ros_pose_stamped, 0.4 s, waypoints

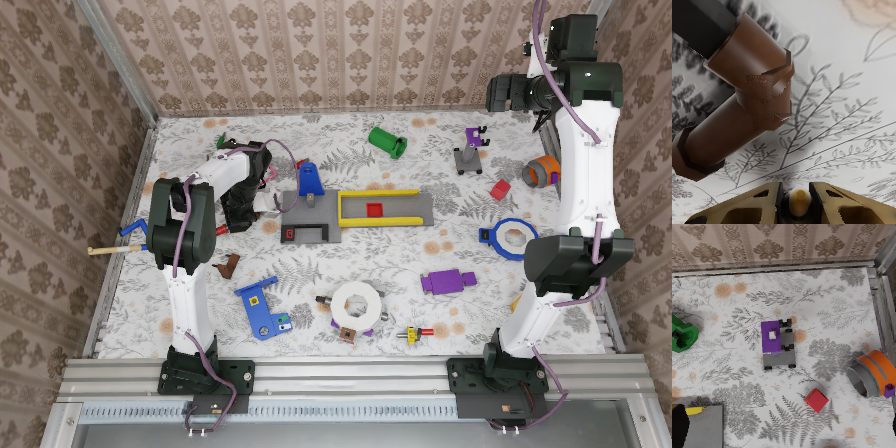R 451 -340 343, 66 -5 -75, -7 -100 1, 93. L 361 284 28, -10 36 -93, -93 -36 -4, 13. Camera -158 1 948, 49 3 -87, 0 -100 -3
right_pose: {position: {x: 0.4508, y: -0.3404, z: 0.3427}, orientation: {x: 0.936, y: -0.029, z: 0.351, w: 0.017}}
right_gripper: {position: 0.0930}
left_pose: {position: {x: 0.3609, y: 0.2838, z: 0.0282}, orientation: {x: -0.812, y: 0.552, z: 0.147, w: 0.123}}
left_gripper: {position: 0.0132}

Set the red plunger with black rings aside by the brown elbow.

right_pose: {position: {x: 0.4513, y: -0.3406, z: 0.3431}, orientation: {x: 0.935, y: -0.028, z: 0.353, w: 0.015}}
left_pose: {position: {x: 0.3538, y: 0.2963, z: 0.0173}, orientation: {x: -0.801, y: 0.557, z: 0.179, w: 0.123}}
left_gripper: {position: 0.0000}
